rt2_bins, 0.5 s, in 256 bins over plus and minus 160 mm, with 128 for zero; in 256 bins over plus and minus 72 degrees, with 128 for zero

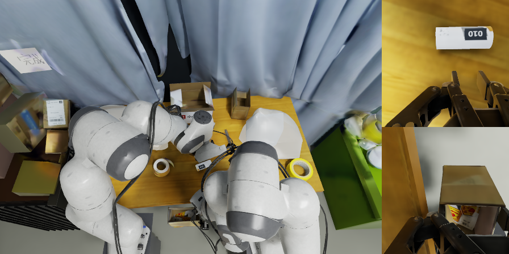R 78 -13 -25, 8 18 -98, -100 -2 -8, 67. L 353 -14 65, 1 0 -100, -36 93 0, 30. Camera -120 28 1127, 51 0 -86, 1 -100 0

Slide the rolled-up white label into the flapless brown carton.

0 131 129 127 129 128 130 62 124 127 115 129 129 125 167
